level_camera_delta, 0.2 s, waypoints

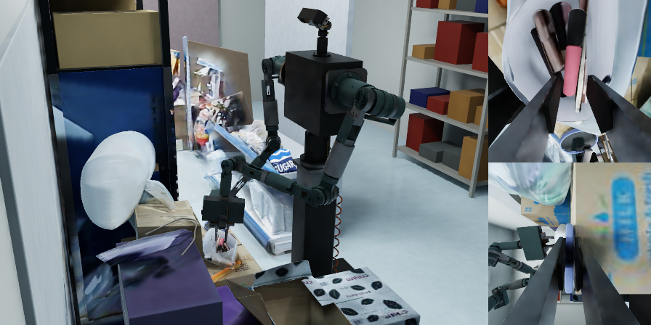R -138 970 1948, -11 0 -99, 1 100 0, 9. L -85 919 1709, -9 100 -1, -100 -9 -2, 28. Camera 977, 0 34 94, 100 0 0

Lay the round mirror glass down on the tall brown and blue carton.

R500495501500500500491 L502493500500500499499
